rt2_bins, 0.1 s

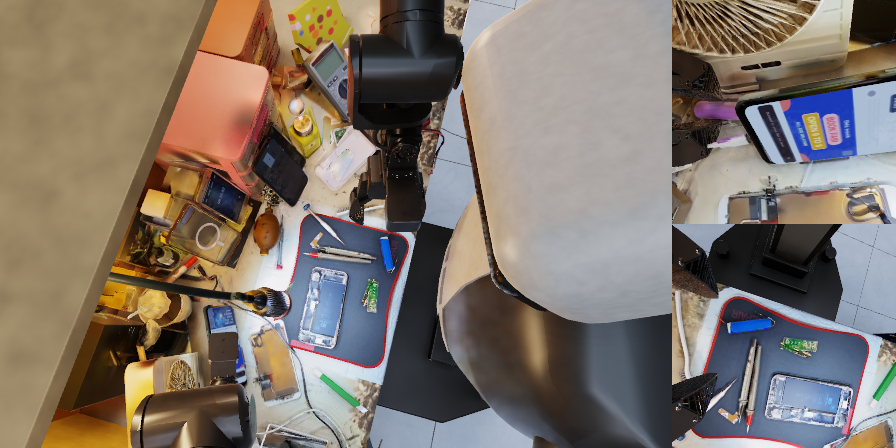R 169 -100 122, -7 30 -95, 97 26 1, 75. L 375 328 16, 19 24 -95, -92 -30 -26, 19. Camera 207 107 884, 6 -23 -97, -97 -25 0

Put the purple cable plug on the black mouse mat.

0 128 128 128 128 128 128 47 126 128 136 128 128 128 237
